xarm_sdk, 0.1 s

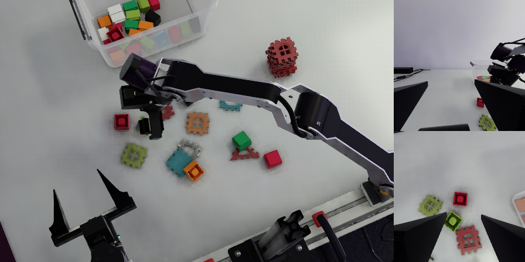R 374 135 57, 18 39 -90, 96 -28 7, 64. L 239 304 196, 100 5 -7, 5 -100 -2, 88. Camera -57 186 1381, 24 -11 -96, -41 -91 0
right.set_servo_cartesian([374.4, 134.8, 57.5, 175.8, -25.1, 75.8])
right.set_gripper_position(615)
left.set_servo_cartesian([238.5, 304.4, 195.7, -166.4, -85.9, -10.9])
left.set_gripper_position(850)

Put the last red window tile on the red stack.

right.set_servo_cartesian([374.8, 114.1, 51.1, 176.0, -16.5, 79.6])
right.set_gripper_position(622)
